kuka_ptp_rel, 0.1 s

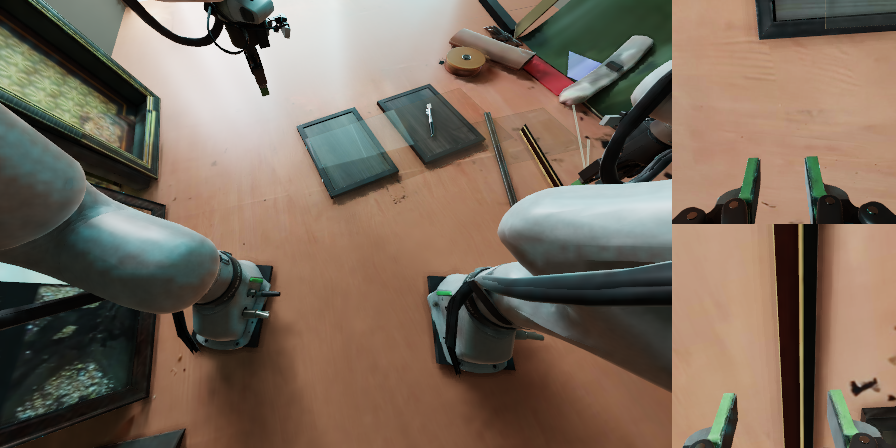R joints -50 8 3 -140 -3 146 -50, 327 -657 90, -4 1 -100, 13 -99 -2, 64. L joints -14 7 12 -121 -2 129 66, 559 286 202, 0 0 -100, -90 -43 0, 34. Camera -61 6 600, 41 6 -91, 7 -100 -3

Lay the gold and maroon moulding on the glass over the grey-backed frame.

R: PTP_REL {A1 -0.27, A2 0.18, A3 -0.12, A4 0.13, A5 0.20, A6 0.05, A7 -0.68}
R: GRIP(64.0)
